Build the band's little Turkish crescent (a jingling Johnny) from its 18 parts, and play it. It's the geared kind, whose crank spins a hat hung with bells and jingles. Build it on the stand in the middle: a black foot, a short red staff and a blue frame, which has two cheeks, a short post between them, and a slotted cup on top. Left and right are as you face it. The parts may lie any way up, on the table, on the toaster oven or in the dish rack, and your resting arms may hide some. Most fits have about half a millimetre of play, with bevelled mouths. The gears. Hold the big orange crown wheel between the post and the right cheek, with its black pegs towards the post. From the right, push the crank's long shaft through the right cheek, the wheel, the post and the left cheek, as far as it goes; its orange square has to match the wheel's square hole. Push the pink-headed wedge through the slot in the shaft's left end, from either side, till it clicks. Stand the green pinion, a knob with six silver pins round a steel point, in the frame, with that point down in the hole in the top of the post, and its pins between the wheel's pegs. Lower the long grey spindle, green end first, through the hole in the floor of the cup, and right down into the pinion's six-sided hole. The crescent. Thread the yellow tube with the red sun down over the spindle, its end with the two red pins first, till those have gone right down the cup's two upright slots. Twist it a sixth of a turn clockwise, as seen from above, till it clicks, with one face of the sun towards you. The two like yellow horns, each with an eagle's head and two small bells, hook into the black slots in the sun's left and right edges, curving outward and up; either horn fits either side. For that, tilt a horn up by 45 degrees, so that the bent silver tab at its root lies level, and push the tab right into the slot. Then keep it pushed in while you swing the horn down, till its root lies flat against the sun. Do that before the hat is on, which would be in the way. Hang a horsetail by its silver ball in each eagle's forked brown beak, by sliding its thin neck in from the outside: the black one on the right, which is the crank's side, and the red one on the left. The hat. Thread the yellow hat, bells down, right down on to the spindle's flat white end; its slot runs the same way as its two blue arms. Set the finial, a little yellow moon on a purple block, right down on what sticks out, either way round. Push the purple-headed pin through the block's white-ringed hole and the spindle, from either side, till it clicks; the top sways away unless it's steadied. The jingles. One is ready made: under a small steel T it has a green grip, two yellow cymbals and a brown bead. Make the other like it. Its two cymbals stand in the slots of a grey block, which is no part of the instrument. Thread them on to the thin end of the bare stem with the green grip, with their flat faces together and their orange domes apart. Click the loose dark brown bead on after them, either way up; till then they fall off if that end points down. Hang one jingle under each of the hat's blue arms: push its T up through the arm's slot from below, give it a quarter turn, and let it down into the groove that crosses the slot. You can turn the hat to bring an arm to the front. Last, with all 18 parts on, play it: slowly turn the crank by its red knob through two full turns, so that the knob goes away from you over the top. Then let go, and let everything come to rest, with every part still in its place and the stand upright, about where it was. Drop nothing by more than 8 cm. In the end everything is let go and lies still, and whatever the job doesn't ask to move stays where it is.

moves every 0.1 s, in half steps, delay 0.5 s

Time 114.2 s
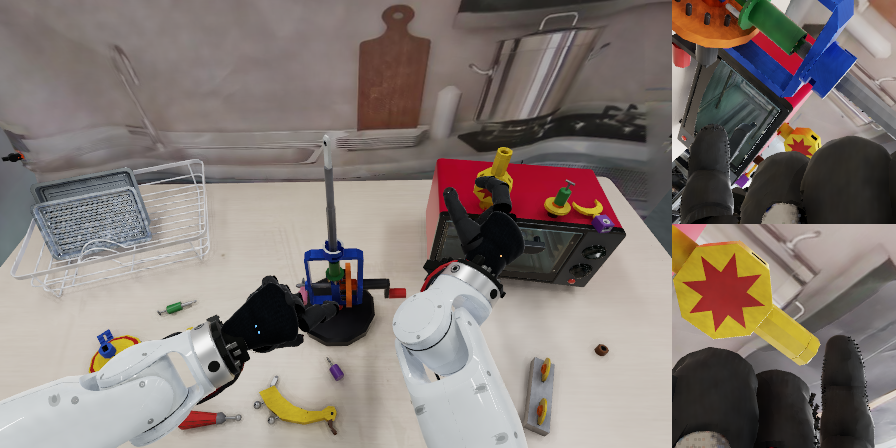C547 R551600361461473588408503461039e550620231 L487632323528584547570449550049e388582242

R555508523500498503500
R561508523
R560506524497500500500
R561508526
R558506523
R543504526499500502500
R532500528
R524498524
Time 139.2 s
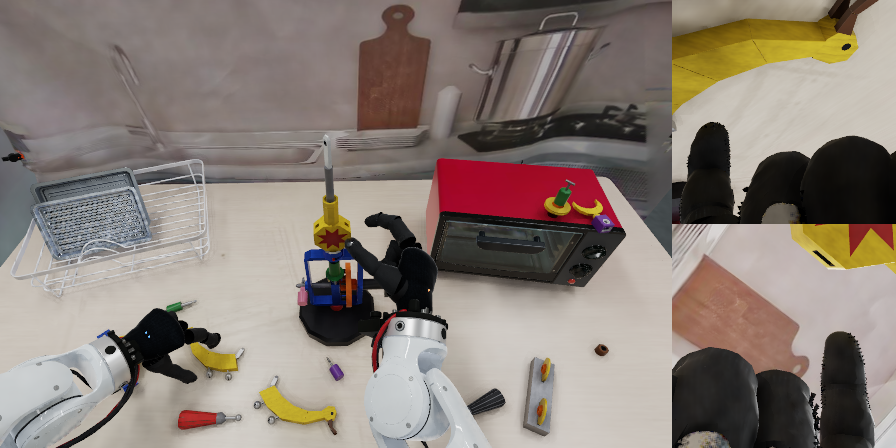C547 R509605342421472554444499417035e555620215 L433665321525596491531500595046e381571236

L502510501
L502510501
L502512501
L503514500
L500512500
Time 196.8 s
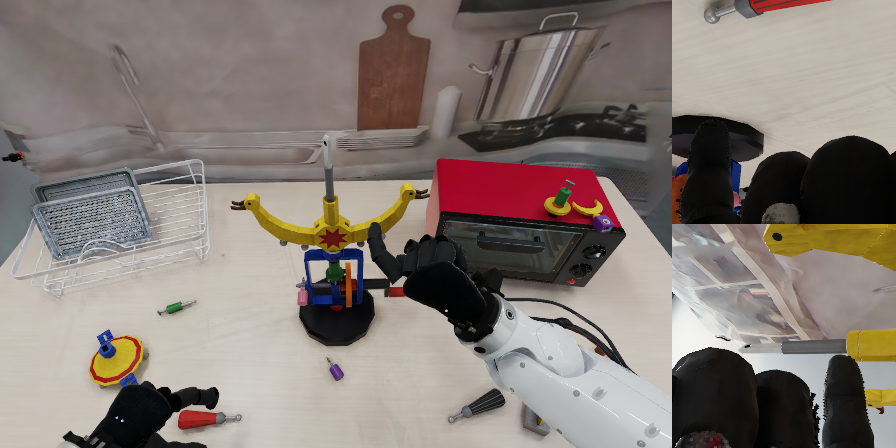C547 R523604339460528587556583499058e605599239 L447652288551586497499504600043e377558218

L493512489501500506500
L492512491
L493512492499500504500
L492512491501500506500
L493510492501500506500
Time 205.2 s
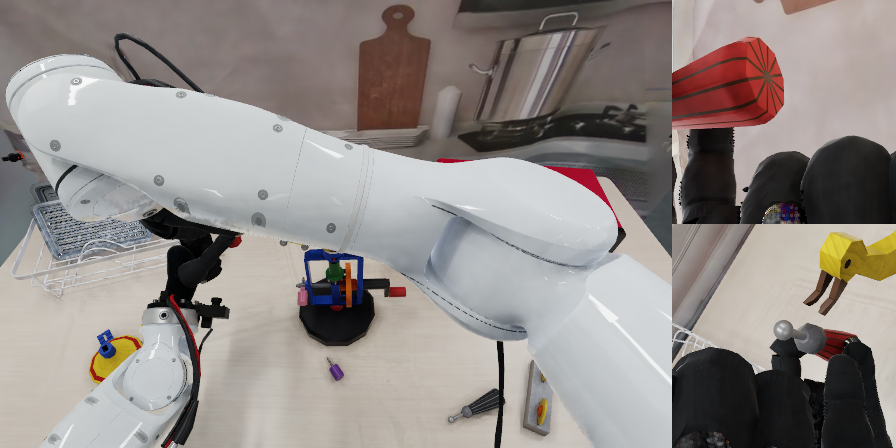C547 R463587337570567525566453442056e534556294 L456606348582450528467500594018e412608230

L516502500497496500490
L516502500
L512502497
L504502498
hold
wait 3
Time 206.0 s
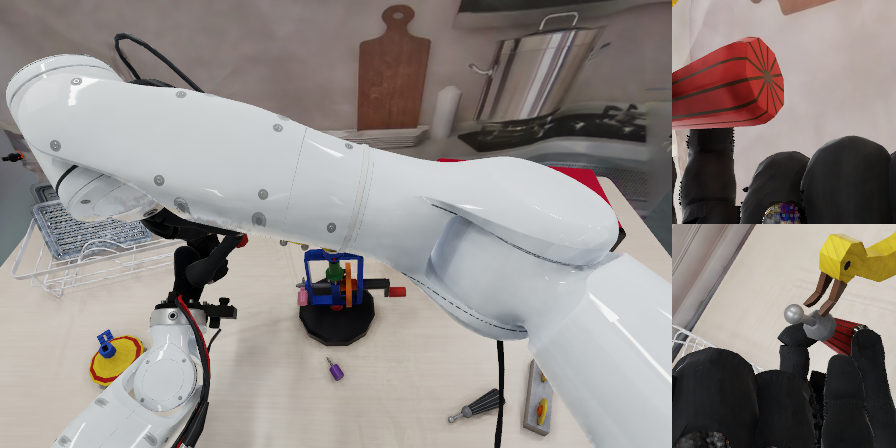C547 R463587337570567525566453441056e534555294 L459606348581451530465500594018e414609229

hold
L506500499
L510500500
L514500501
L514500501
L512500501
L510500503
L506502502
L502504501
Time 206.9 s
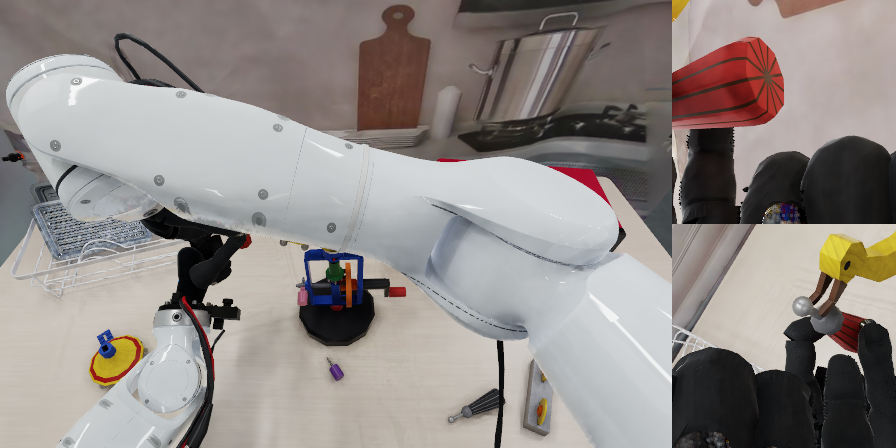C547 R463587337570567525566453441056e534555294 L461606348581451531465501594018e414610229

L500508500
L502510501
L502508501
hold
hold
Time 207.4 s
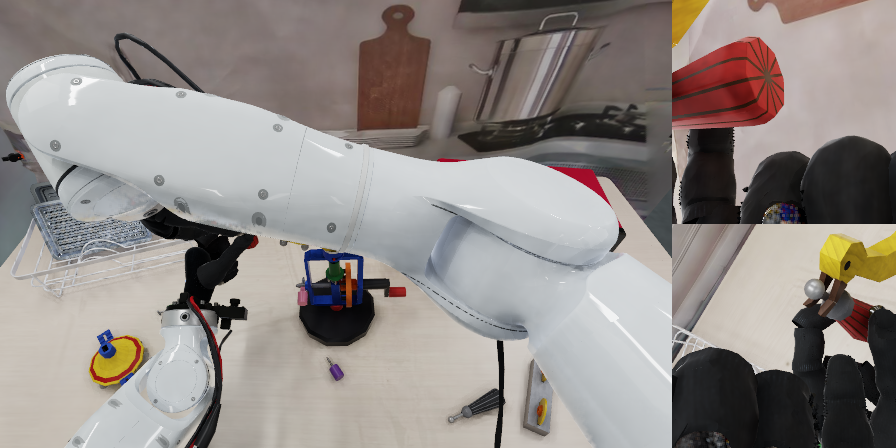C547 R463587337570567525566453441056e534555294 L463607348581451531465501594018e416610230

hold
L500498500500502500521
L500500500500502500521
L500500500500502500515
hold
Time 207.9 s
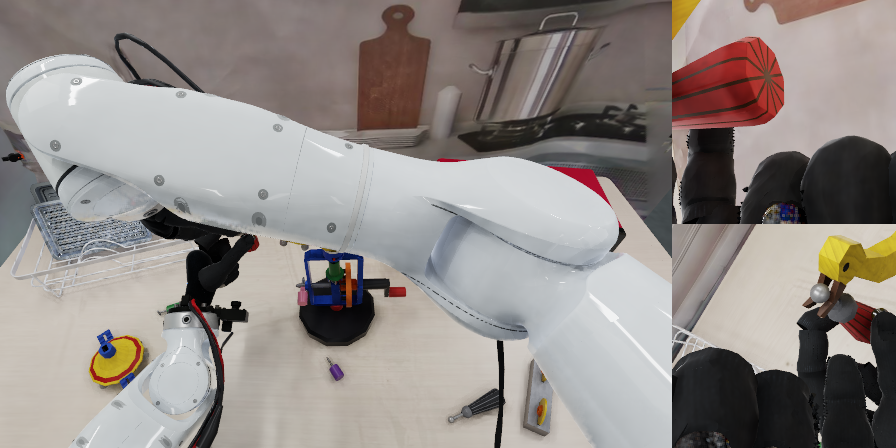C547 R463587337570567525566453441056e534555294 L463608348581451531465501594018e416610230

hold
hold
hold
hold
hold
hold
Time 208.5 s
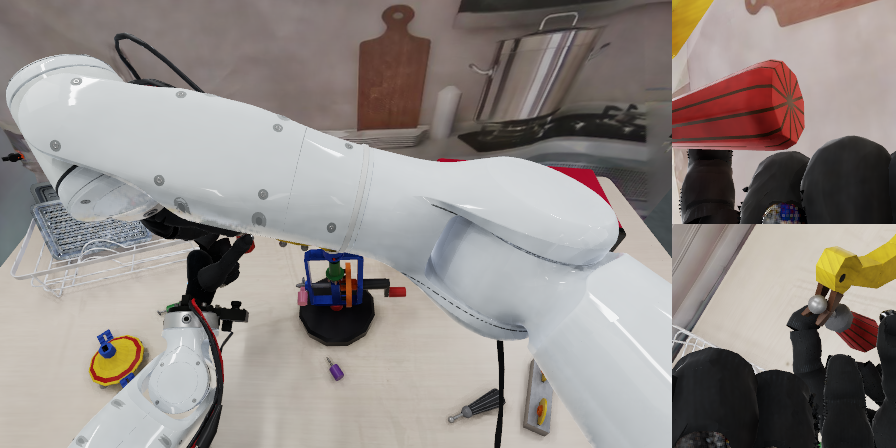C547 R463587337570567525566453441056e534556294 L463608348582451530466501594033e416610230

hold
R521516489499506507500 L484510495
R545532479496510515500 L467520487
R551538477495508516500e577510515 L462526487
R548536474496508518500e581502513 L466524488
R554536477499508514500 L467520490
R550536476497506513500 L470520489
R549540473495508516495 L482512494
R551540471495508519495e580512492 L491506498
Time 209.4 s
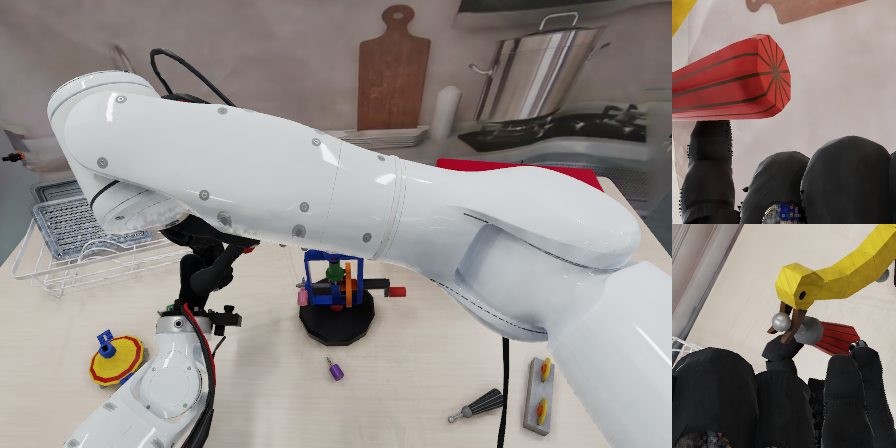C547 R468591335566573520566456439056e542559295 L459610347582450529467501594033e414610229

R548536474495508516500e577504490 L496502499
R553534475497508513500 L496502499
R552538473496508518500
R549540473495508516500
R549538473495508516500
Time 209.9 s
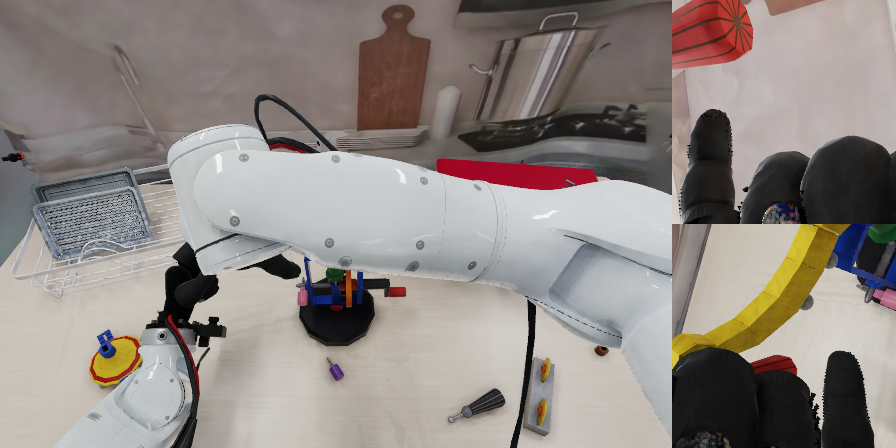C547 R483601328554584511567466434051e563564295 L453614345582451530466501594033e412609228

R552538473496510518500
R551536474495510516500
R548536472495508516500
R552538473496510518500
R551536474495510516500
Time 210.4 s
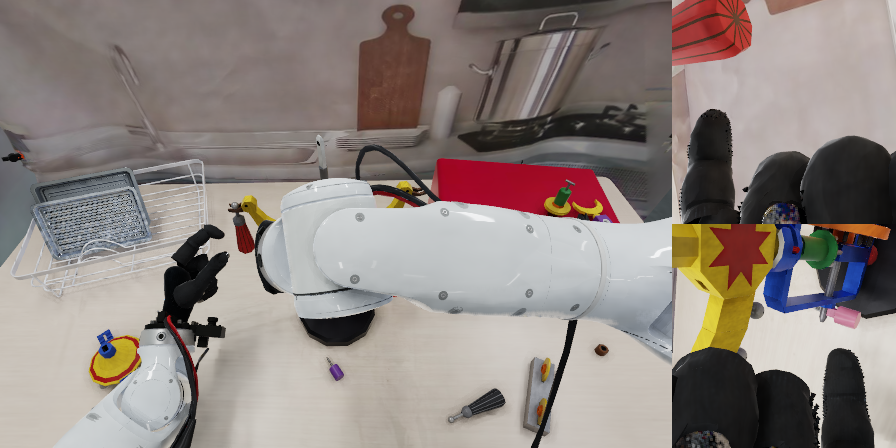C547 R495609323543590505566472430051e581568290 L453614344582451530466501594033e412609228

R551536474495508516500
R554538474496510518500
R551538474495510516500
R551538471493510515495
R555540472495510516495
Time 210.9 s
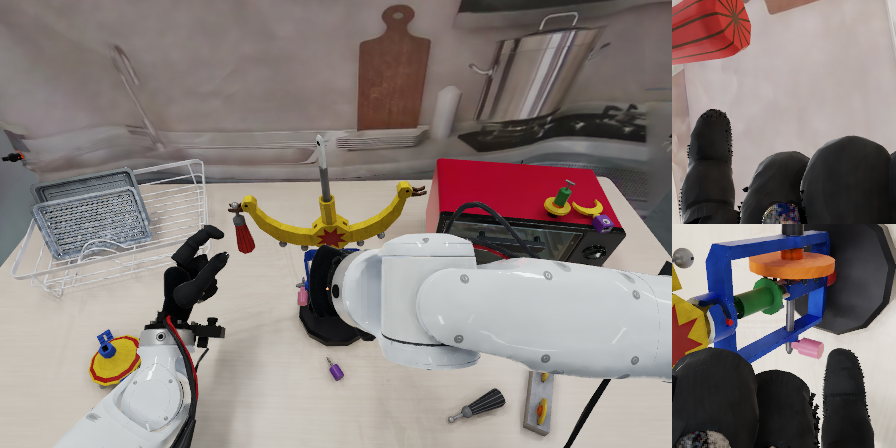C547 R508618317529596499563480425051e599573277 L453614344582451530466501594033e412609227

R554540474496510515500
R555540472493510515500
R556540471492510517500
R555540472494510513500
R555542472494510513500
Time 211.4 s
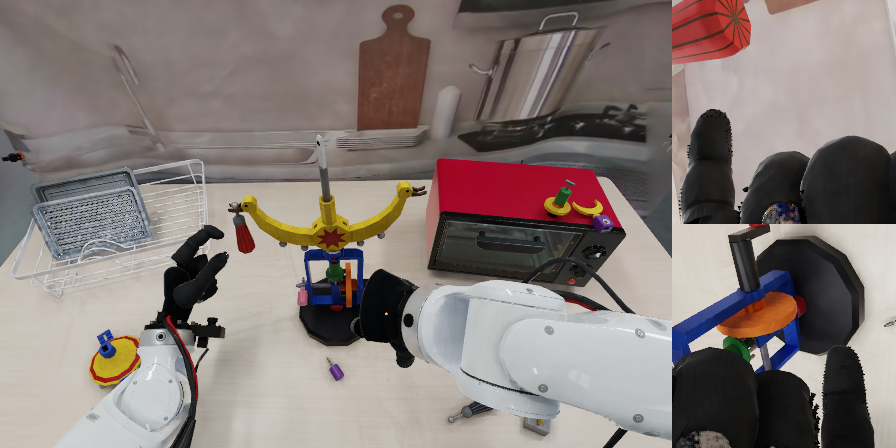C547 R521627311513599494559487420047e614572260 L453614344582451530466501594033e412609227

R558544472495510516500
R558542475493510515500
R557542473492510514500
R559542473493512515500
R558542475494510513500
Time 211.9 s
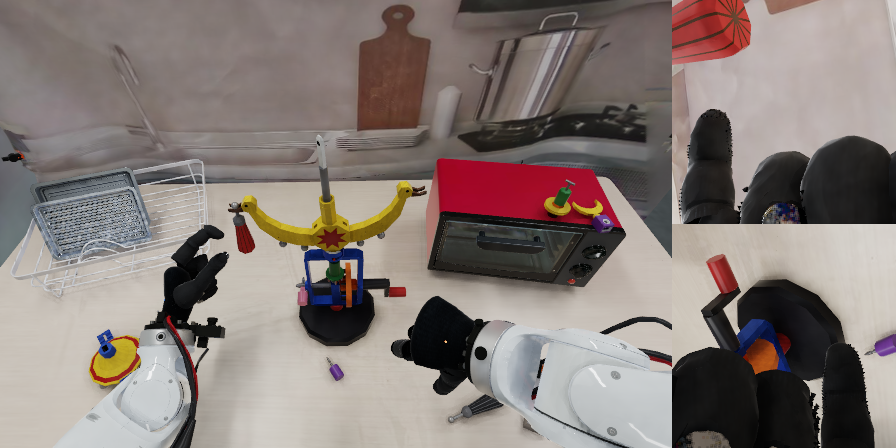C547 R534636305497599490554493416045e624564243 L453614344582451530466501594033e412609227

R558542475494510513496
R558542475493510515500
R557540473493510512500
R536528483495506506500
R527522485498504506500
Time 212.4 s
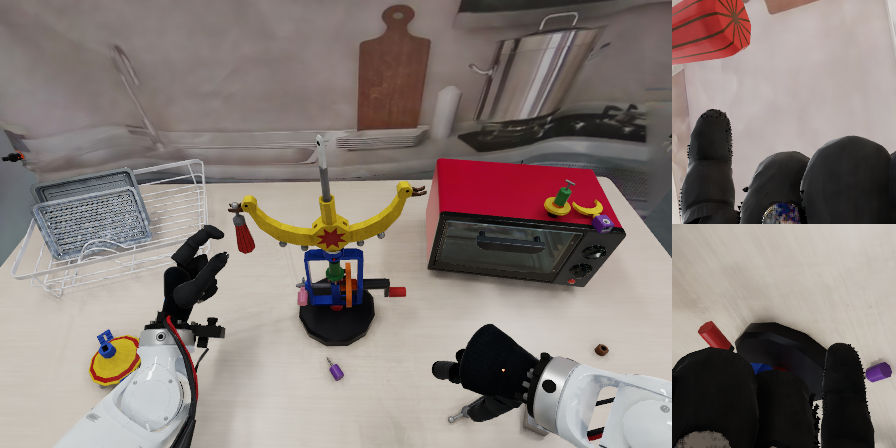C547 R547645299480597487547497412045e627556233 L453614344582451530466501594033e412609227

R526520487498504509500
R530522485495506506500
R524518489496504505500
R519514489
R515514491498502503500
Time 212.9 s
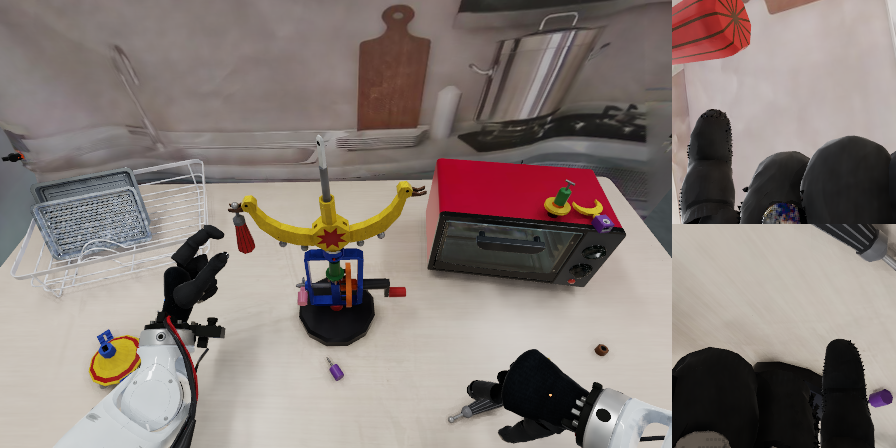C547 R559652294467593486541500409042e627553229 L453614344582451530466501594033e412609227

R512512491
R512512491498502503500
R509510492498502506500
R509510492
R505508494
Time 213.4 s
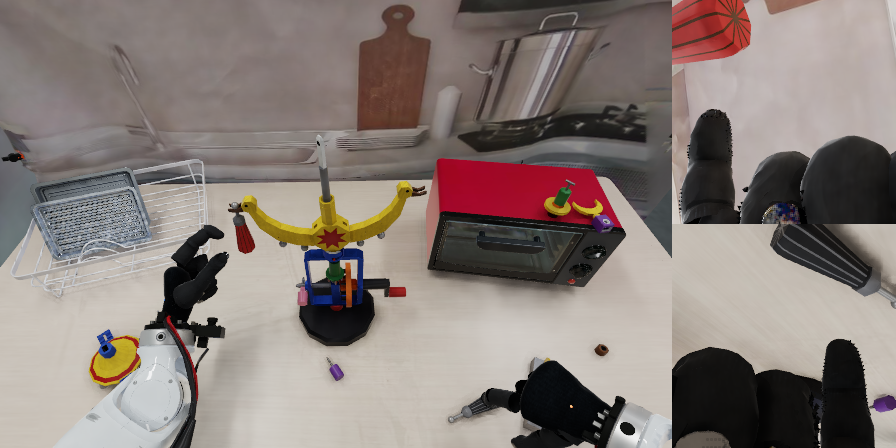C547 R564656292463592485538500407042e627553229 L453614344582451530466501594033e412609227

R501504496
R498502496
hold
hold
hold
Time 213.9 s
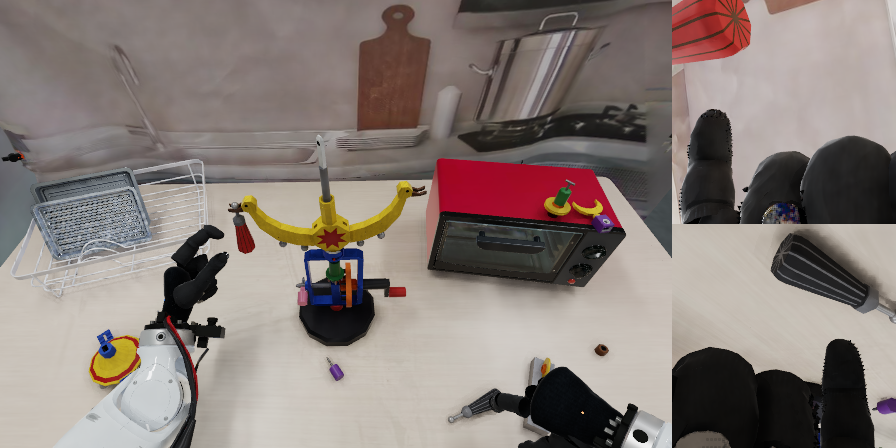C547 R567658291460590485536501407042e627553229 L453614344582451530466501594033e412609227

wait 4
R492512527
R483522553
R483518560
R487520548502502497500
R490524538
R490520533
R497510523
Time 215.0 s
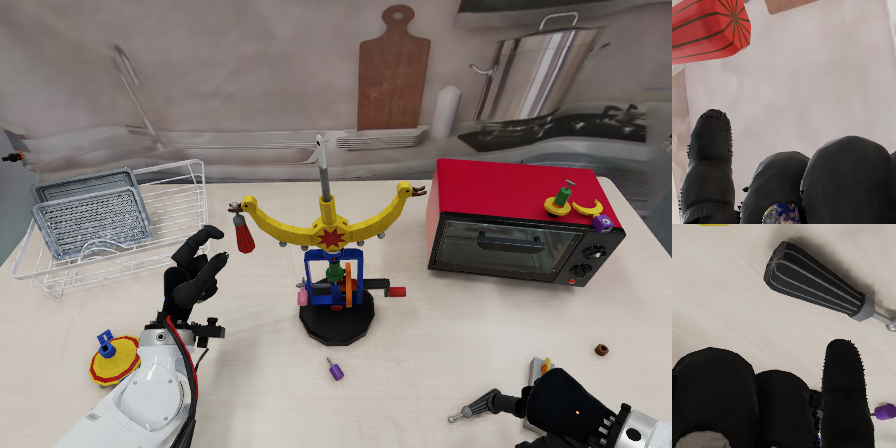C547 R565660293460590484537499407042e627555231 L453614344582451530466501594033e412609227

R499512512
R499516507
R498516503
R497516500
R499510502
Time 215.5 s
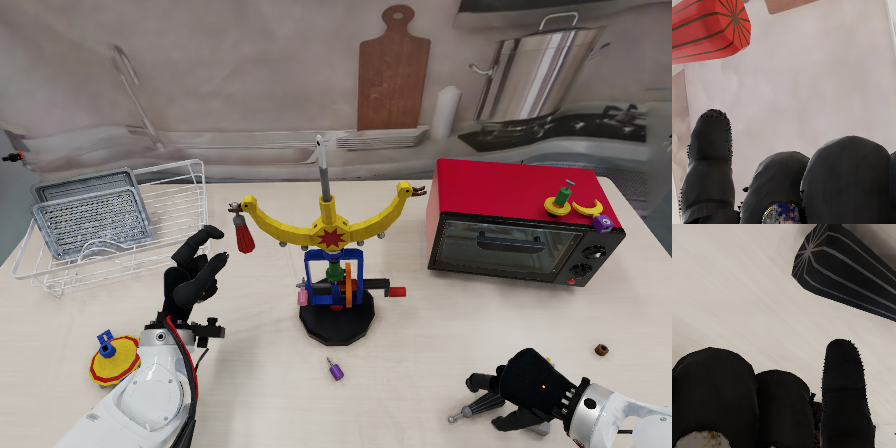C547 R561666302460590484536500407042e625564237 L453614344582451530466501594033e412609227

R500510500
R500512500
R498514499
R498510499
R500506500500500500460
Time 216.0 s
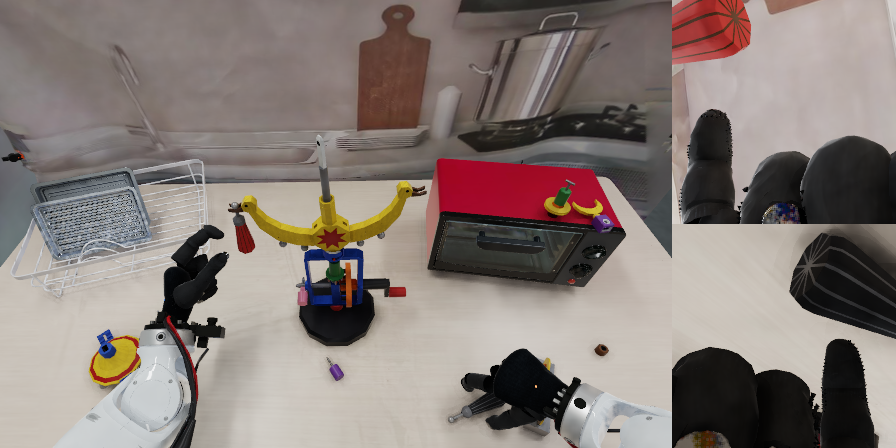C547 R560669303460590485536500407042e624567238 L453614344582451530466501594033e412609227

R502502501500500500460
R502500501500500500488
R502500501500500500488
R502500501498500499488
hold
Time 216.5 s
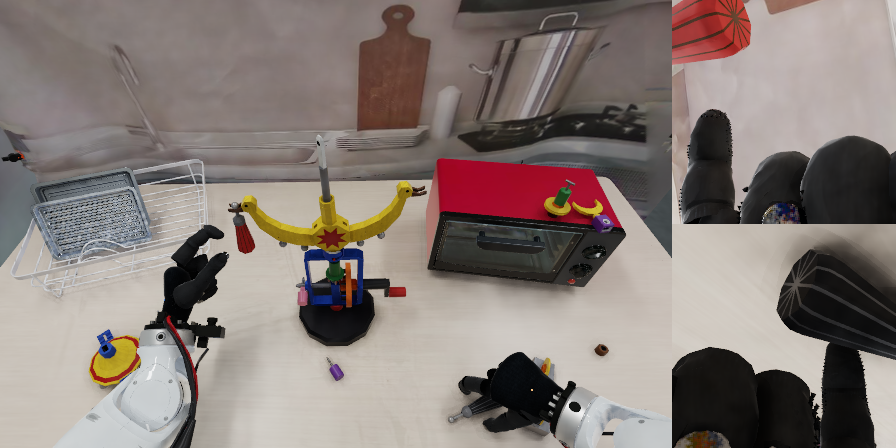C547 R560672303460590485536500407029e623569239 L453614344582451530466501594033e412609227

hold
hold
hold
R502476501 L501466488497504513500
R502450501 L501432476496508528500
R493426512504502508490 L506414469496510530500
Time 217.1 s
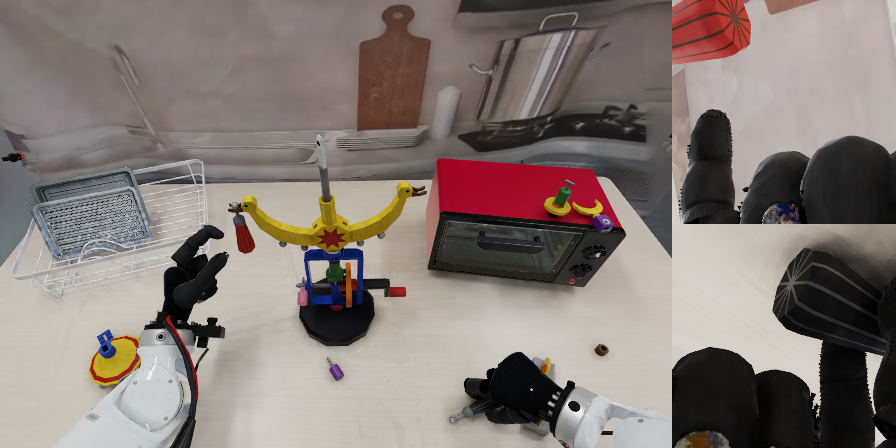C547 R560672303460590484536500407016e624568239 L453614344582451530466501594033e411608227

R485418519503502515490 L518420468494512531500
R482428529501506524490 L528432468494514531505
R477440538501508531490 L535438469495516529505
R479448539498508534490 L545452472493516528500
R482448542498508534490 L551462474492516529500
R485448542500508533490 L557472476490516528500
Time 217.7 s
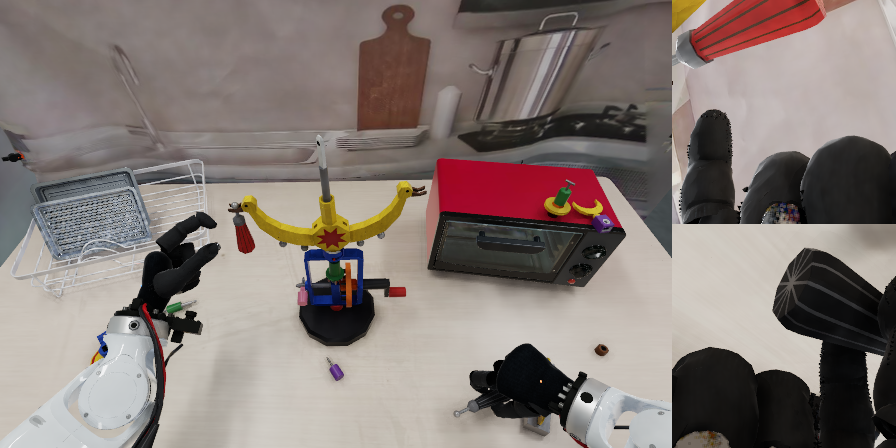C547 R560660304457589484535500406016e625563237 L454601340592471527472500596034e399598222

R483448540501508531490 L560476479492516527500
R485450539501508531490 L565482482492516527500
R483450538500508533490 L566490484492516529500
R485452539501508531490 L567492486492516529505
R483454538501508531490 L564492490490514528505
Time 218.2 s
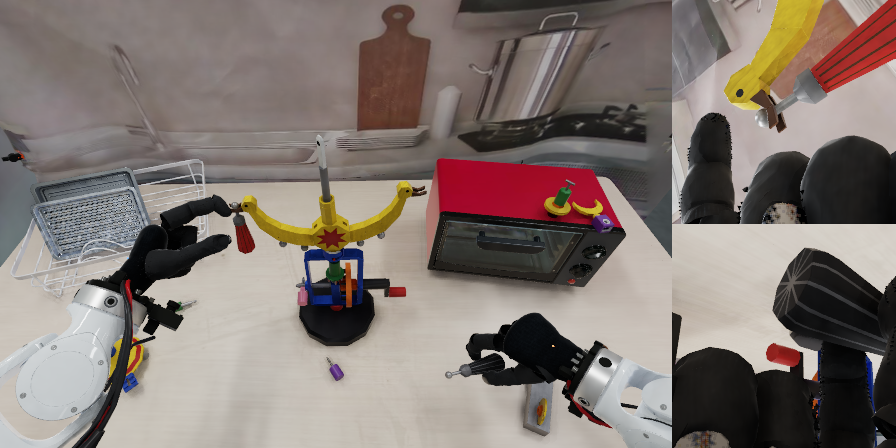C547 R555647312431571486526506404016e625562237 L465591333599499515485502599037e387585222

R483456538499508530490 L564488490492514527500
R483458538499508530490 L566486488492514527500
R483456538501508531490 L566482488492514527500
R483456538500508533490 L567478486492516527500
R485454539498508532490 L568472485489516527505
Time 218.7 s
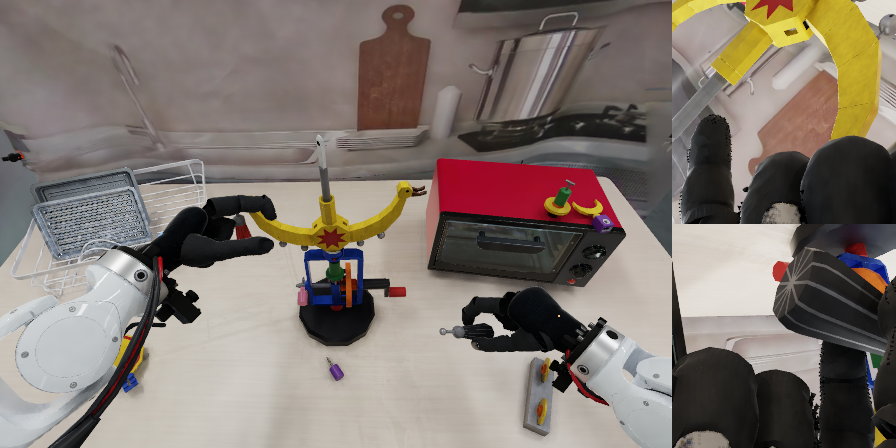C547 R551635321413548491516510402015e624565239 L480590330596527500497510599041e386582231

R486454537498508532490 L569468483489516527505
R487450536501508531490e489526507 L571464485491518524500
R488450534501508531490e489526504 L570466489490518523500
R495468522499506520490 L545476495493510515500
R495468522501506518490 L546478500495508516500
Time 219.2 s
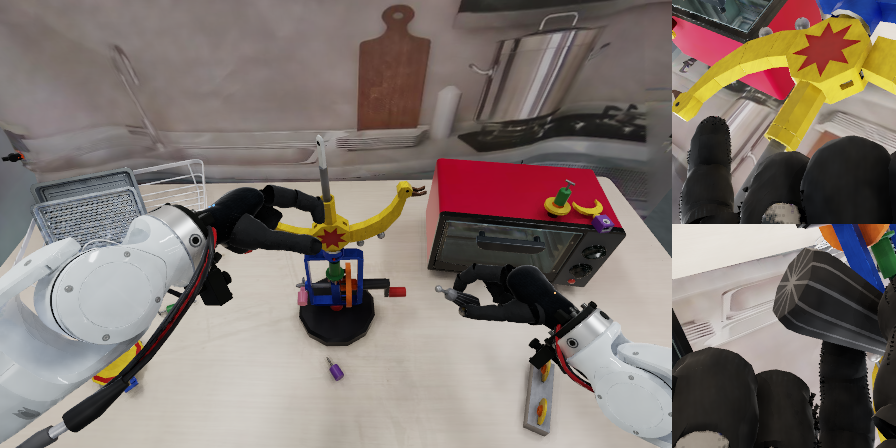C547 R547626329403524496507510401016e623569243 L494588327587548486505519598042e391583246

R493458528499506527490 L560482502490510523500
R493466522500504523490 L554480502495510516500
R493468522501506521490 L551486512493506515500
R493462528500508526490 L561494520488504521500
R491468524501506521490 L556490519491504518500
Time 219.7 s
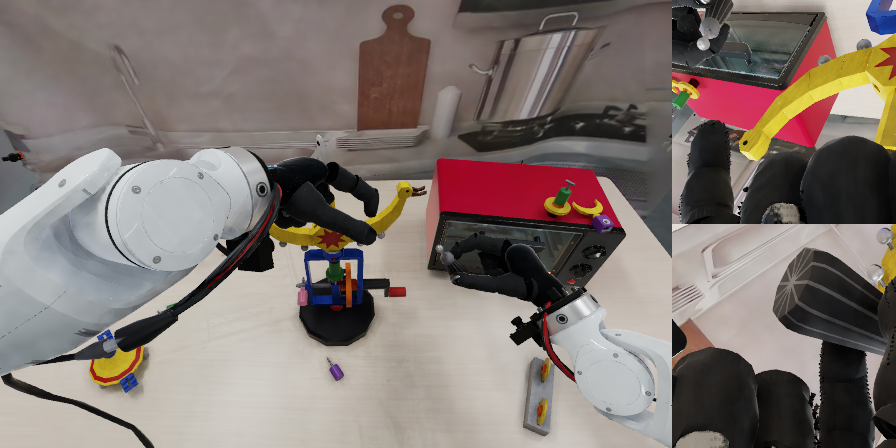C547 R545615338400499503497509400015e620574245 L510582324572562470512532594045e402576270

R493474522501506518490 L550498527491500518506e575462544
R491476524498506522490 L554506538488498521506e587460541
R490478523498504522490 L554506535488498519500
R490484523499506520490 L548508543491494518500
R490488523501506518490 L548514546491494518500
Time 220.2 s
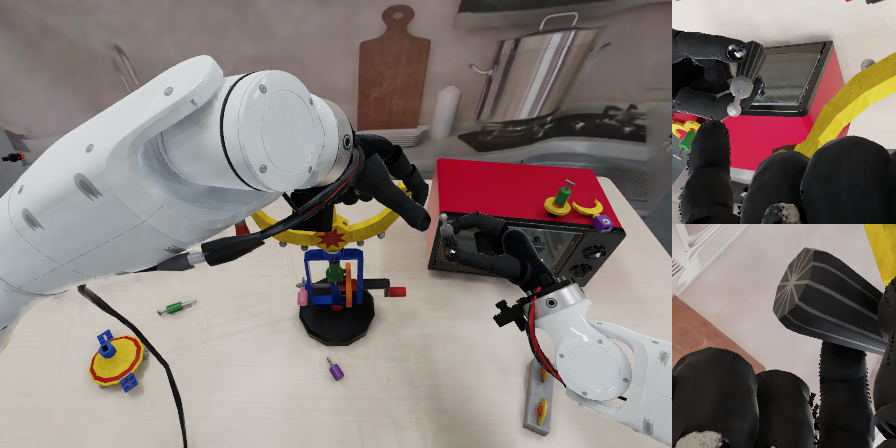C547 R543608343403478508490506401015e617578248 L525578326559570459513542590045e419564287

R488490519499504517490 L545514543489494517500
R494494513500504510490 L525508530494494511500
R495496509501504508490 L519506525497496508500
R495498509501504508490 L520510523495496509500
R494498508499502507490 L521510522495496509500
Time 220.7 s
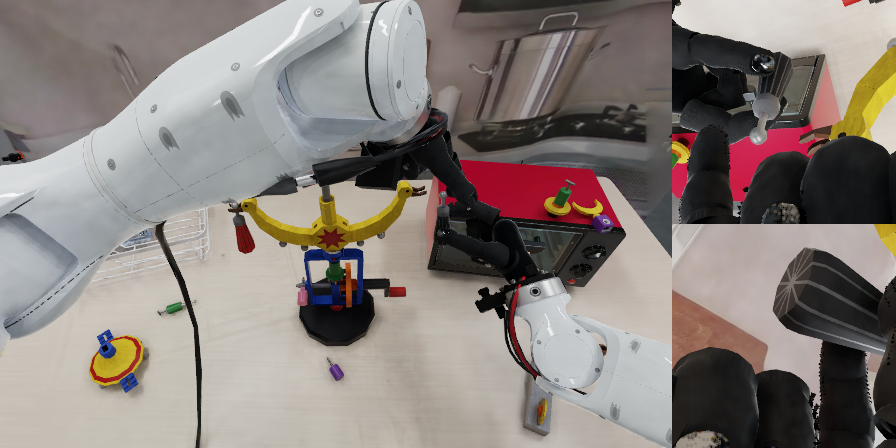C547 R540604348408463512486502401015e614582251 L537580334549574454503551586050e436555294

R498498509499502507490 L517506521495496506500
R499498507499502507490 L512506517496498505500
R498498506 L510504513498498506500
R499498504500502503490 L510504510
R499496504499504504490 L510504510498498503500e527502495
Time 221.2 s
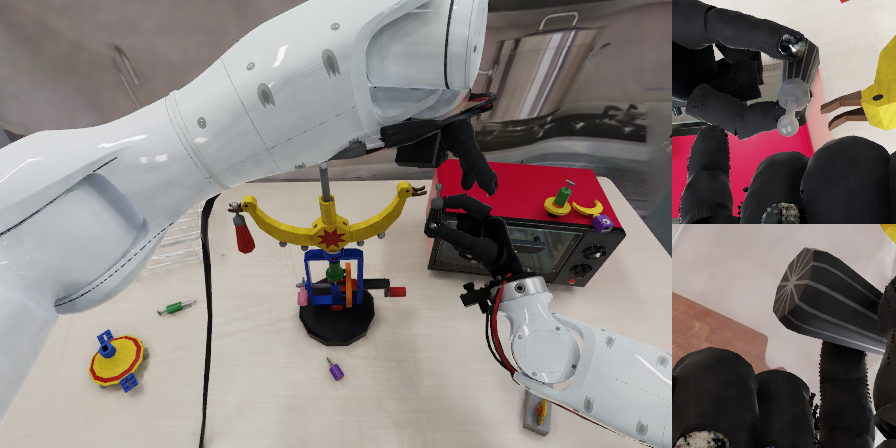C547 R538603351412455515483500401015e611586253 L544583341544575451495557582050e450549296

R499496504 L510504510e529502495
R498498503502502504490 L512504507498498503500
L506502505
hold
hold
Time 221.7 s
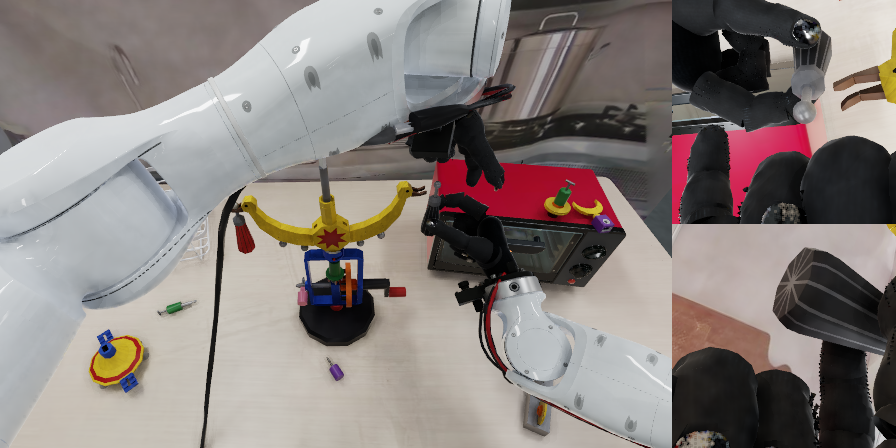C547 R538603353414451517482499402015e609587254 L546584345542576450490558581050e458547295

hold
hold
hold
hold
R493500499
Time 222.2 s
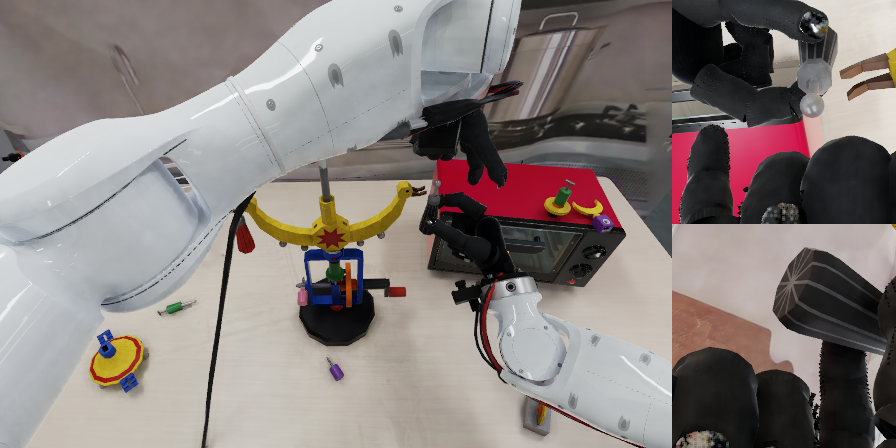C547 R537604353415450517481499402015e609588254 L548585346541576449489559580050e462547294

R487500500
R486500499
R486500499
R490502500
R496502499
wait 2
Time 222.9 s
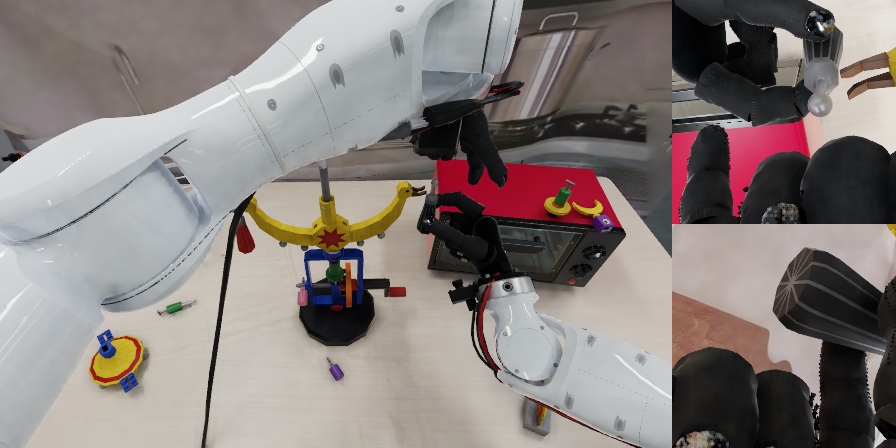C547 R536603353415450517481499402015e608589255 L548585346541576449489559580050e462547294

hold
R500504500498504499490
R496504502
R488502499
R486502499
R486502499
R490502500
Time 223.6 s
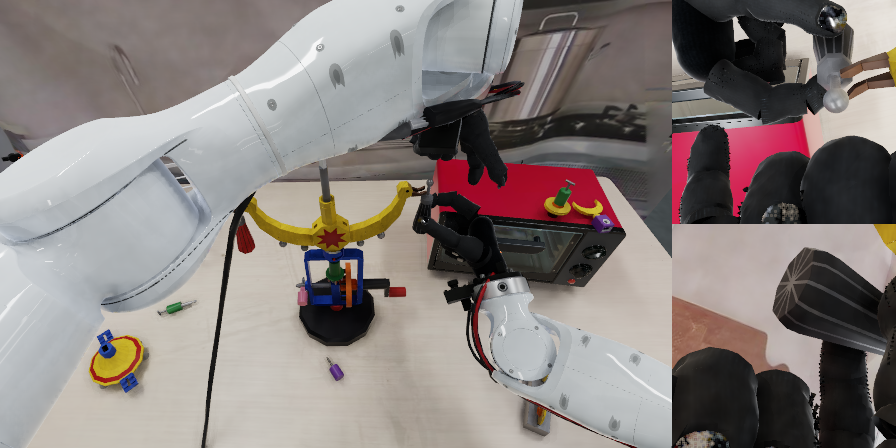C547 R535603353415450518479499402015e607589255 L548585346541576449489559580050e462547294

R493500499
R493500499
R493504499
R494506501
R499510502
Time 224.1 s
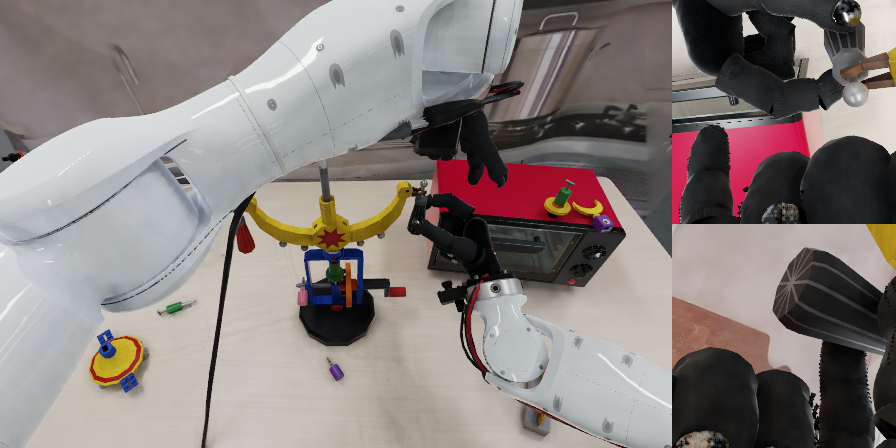C547 R532604353415450518479499402015e606590256 L548585346541576449489559580050e462547294

R500514500
R500510500
R500506500
hold
hold
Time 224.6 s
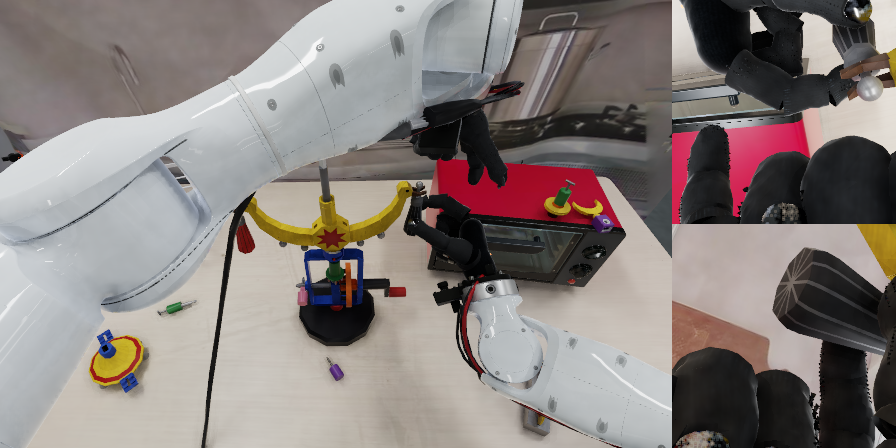C547 R531604353415450518479499402015e606591256 L548585346541576449489559580050e462547294

R500500500500502500522
R500500500500502500522
R498500499500500500515
hold
hold
hold
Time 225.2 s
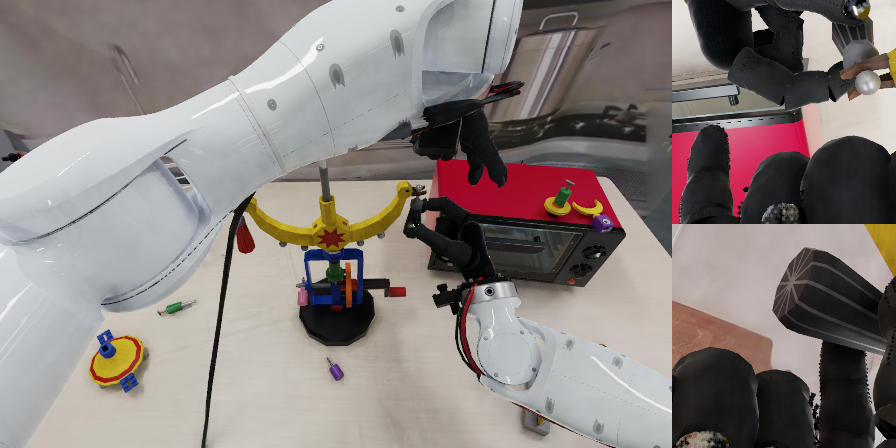C547 R531606353415450519479499402016e605591256 L548585346541576449489559580050e462547294

hold
hold
hold
hold
hold
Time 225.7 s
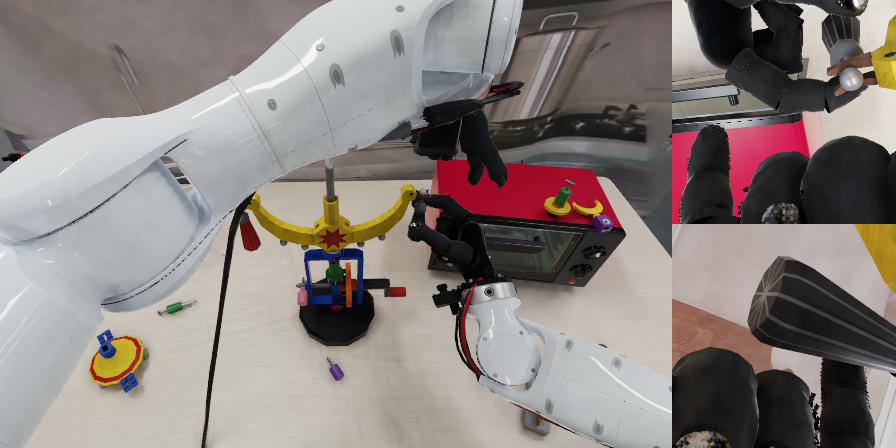C547 R531606353415450519479499402032e605591256 L548585346541576449489559580050e460547295

R518510496 L480500477501504498500
R533520493 L459500455503508500500
R541526494 L454502448503510500500
R537524491 L455502447503510500500
R537522491 L450504448504508501500
R536520493 L452506452504506501500
R525510494 L449510455503506500500
R517504495 L444514458503506500500
R512500494 L446512462503504500500
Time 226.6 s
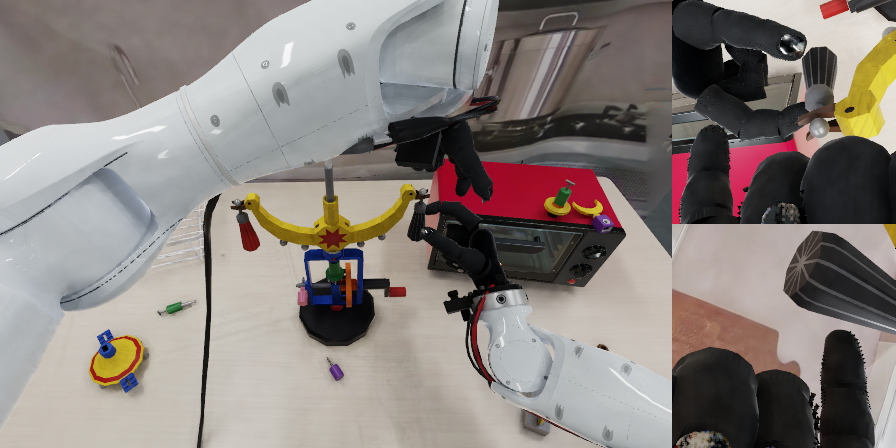C547 R537609351416449519479499402032e607591254 L539584337538577449494558582050e448549296

R511500496 L445516467504504498500
R510498497502502501500 L438520472506504499500
R508498496 L440520476
R507498498 L442522483504502498500
R506498499 L439528487
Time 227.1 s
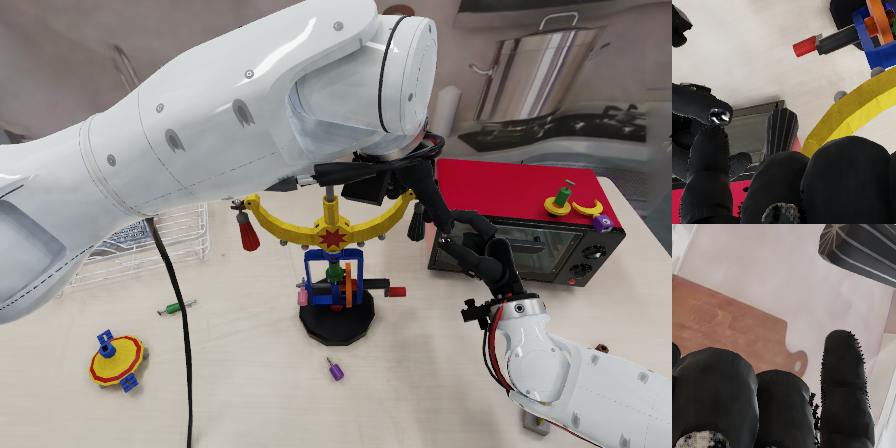C547 R543612349416450519479499402032e608590252 L526587327536579450497555584050e431552293

R506498499 L439528487504500498500
R506498499500500497500 L441528491
R504498501 L439530493504500498500
L441530494
L439530493501498498500
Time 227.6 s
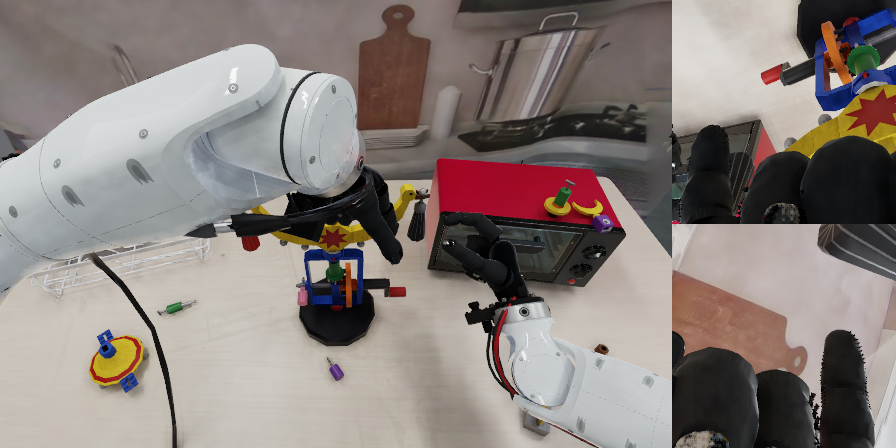C547 R544612349416450519478499402032e609590252 L512592322535580452499552586050e416557288

R499498502 L438532494504496498500e451528443
L441532494e455528444
R496500502 L442530490502498497496
R496500502 L436530490505496497500
R496500502 L439530487
